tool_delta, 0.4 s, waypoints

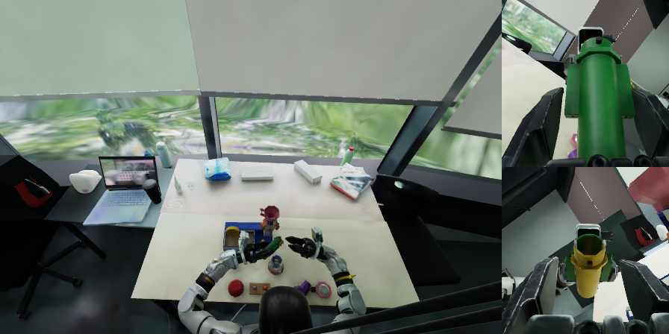R 146 800 383, -93 -35 14, -8 54 84, 46. L 78 809 373, 96 -18 21, 8 -55 -83, 49. Camera 1016, 0 71 70, 100 0 0

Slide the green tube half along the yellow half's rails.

R505502497499488502501 L500500500500500500457
